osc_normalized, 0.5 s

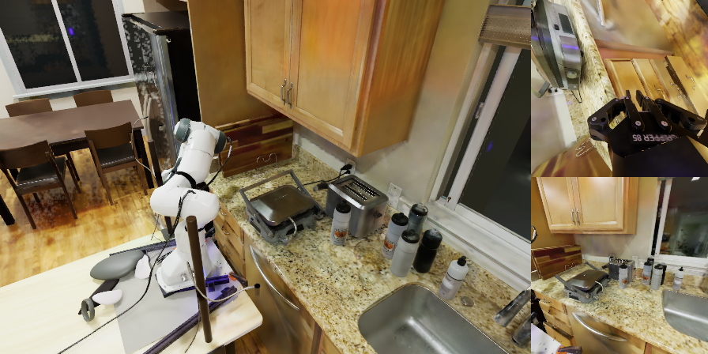R 254 405 -32, 63 -49 -61, -48 38 -79, 17. Camera -223 -925 1085, 44 72 -54, 85 -52 0

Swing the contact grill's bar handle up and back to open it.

[0.312, -0.261, 0.634, 0.229, -0.006, -0.347, 0.09]
